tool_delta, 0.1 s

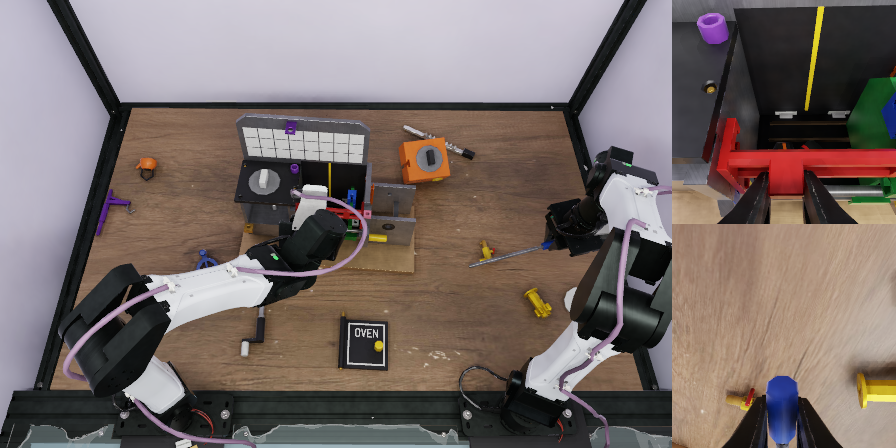R 432 884 486, -9 99 10, 27 13 -96, 13. L -39 834 511, 8 51 86, 100 -1 -9, 16. Camera 979, 1 86 51, 100 -1 0

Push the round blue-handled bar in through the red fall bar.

R454499492529498504487 L500500500500500500484
